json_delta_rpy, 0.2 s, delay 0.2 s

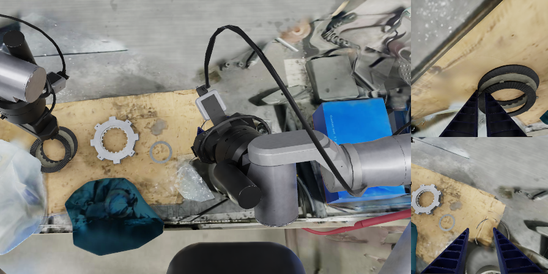R 392 -6 144, 57 35 -74, 51 -86 0, 41. L 408 385 26, -9 11 -99, -51 -86 -4, 12. Camera 145 6 944, 27 -1 -96, -2 -100 0

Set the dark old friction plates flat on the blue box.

{"right": {"grip": 0.41}, "left": {"position": {"x": 1.5, "y": -2.9, "z": 8.7}, "grip": 0.00}}
